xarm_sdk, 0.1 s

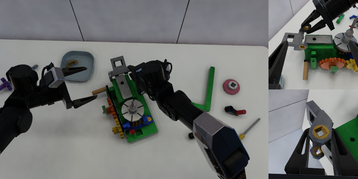R 455 27 116, 65 54 -53, -51 -21 -83, 31. L 364 155 213, 41 -88 -23, -91 -42 -1, 97. Camera 71 4 894, 38 1 -93, 3 -100 0
right.set_servo_cartesian([455.3, 26.6, 115.6, -122.7, 7.7, -55.3])
right.set_gripper_position(272)
left.set_servo_cartesian([364.0, 154.9, 213.1, -177.9, -76.9, -67.2])
left.set_gripper_position(846)

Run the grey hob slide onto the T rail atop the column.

right.set_servo_cartesian([453.0, 30.4, 125.7, -120.8, 7.6, -54.6])
right.set_gripper_position(0)
left.set_servo_cartesian([363.8, 154.8, 213.2, -177.7, -77.0, -67.5])
left.set_gripper_position(848)
